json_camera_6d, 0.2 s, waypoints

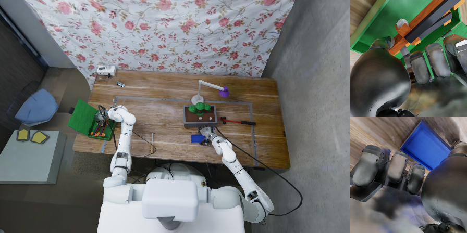R 182 154 1468, -36 43 83, 1 89 -46, 71, tips 22 -119 250, 22 -204 249, 29 -143 144, 51 -139 138, 63 -148 117. L -482 20 1490, -1 49 87, -100 -9 3, 14, tips -40 157 226, -39 181 226, -14 157 133, 6 159 130, 24 168 117. Camera 1392, -1 -46 -89
{"right": {"position": [0.182, 0.154, 1.468], "rotation": [0.933, 0.156, 0.325, 0.012, 0.887, -0.461], "gripper": 0.071, "thumb": [0.022, -0.119, 0.250], "index": [0.022, -0.204, 0.249], "middle": [0.029, -0.143, 0.144], "ring": [0.051, -0.139, 0.138], "little": [0.063, -0.148, 0.117]}, "left": {"position": [-0.482, 0.020, 1.490], "rotation": [-0.091, 0.865, -0.493, -0.996, -0.085, 0.034], "gripper": 0.014, "thumb": [-0.040, 0.157, 0.226], "index": [-0.039, 0.181, 0.226], "middle": [-0.014, 0.157, 0.133], "ring": [0.006, 0.159, 0.130], "little": [0.024, 0.168, 0.117]}}

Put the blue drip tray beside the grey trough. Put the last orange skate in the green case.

{"right": {"position": [0.181, 0.155, 1.467], "rotation": [0.931, 0.157, 0.329, 0.009, 0.892, -0.451], "gripper": 0.074, "thumb": [0.023, -0.119, 0.250], "index": [0.022, -0.204, 0.249], "middle": [0.029, -0.143, 0.144], "ring": [0.051, -0.139, 0.138], "little": [0.063, -0.149, 0.117]}, "left": {"position": [-0.483, 0.025, 1.511], "rotation": [-0.124, 0.854, -0.505, -0.992, -0.111, 0.055], "gripper": 0.000, "thumb": [-0.040, 0.157, 0.226], "index": [-0.039, 0.181, 0.226], "middle": [-0.014, 0.157, 0.133], "ring": [0.006, 0.159, 0.130], "little": [0.024, 0.168, 0.117]}}
